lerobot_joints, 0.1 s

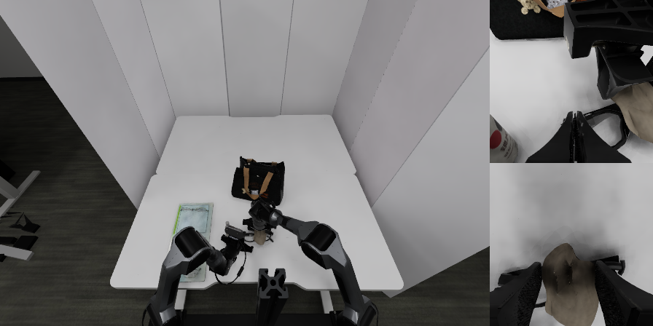R joints 41 126 -94 -12 58 59, 345 -15 42, 15 -4 -99, -16 -99 1, 51. L joints -49 116 -32 -27 -54 4, 324 58 31, 79 -36 -50, -40 -92 3, 0. Camera -126 27 973, 69 2 -72, 1 -100 -2
{"right_j1.pos": 41.2, "right_j2.pos": 126.4, "right_j3.pos": -93.9, "right_j4.pos": -11.7, "right_j5.pos": 58.3, "right_j6.pos": 58.7, "right_grip.pos": 51, "left_j1.pos": -48.9, "left_j2.pos": 116.2, "left_j3.pos": -32.1, "left_j4.pos": -27.1, "left_j5.pos": -53.9, "left_j6.pos": 3.9, "left_grip.pos": 0}

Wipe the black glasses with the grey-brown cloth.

{"right_j1.pos": 42.8, "right_j2.pos": 129.6, "right_j3.pos": -98.9, "right_j4.pos": -11.0, "right_j5.pos": 60.6, "right_j6.pos": 59.6, "right_grip.pos": 42, "left_j1.pos": -49.0, "left_j2.pos": 117.1, "left_j3.pos": -31.8, "left_j4.pos": -27.4, "left_j5.pos": -51.9, "left_j6.pos": 3.9, "left_grip.pos": 0}
